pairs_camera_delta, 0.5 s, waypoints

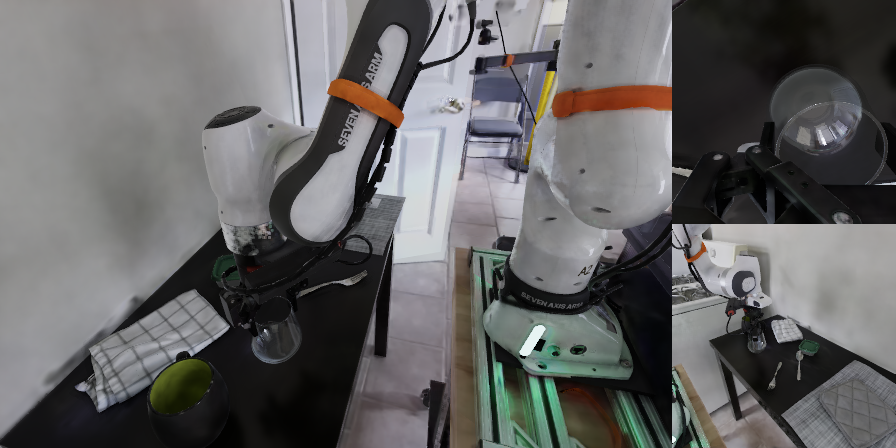R -107 163 576, 4 84 54, -75 38 -54, 76. Camera 534, -4 -84 -53

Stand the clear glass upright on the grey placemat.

position x=+78 y=-113 z=+110 rotation rx=-0.1 ry=-0.3 rz=-0.4 grip=-40
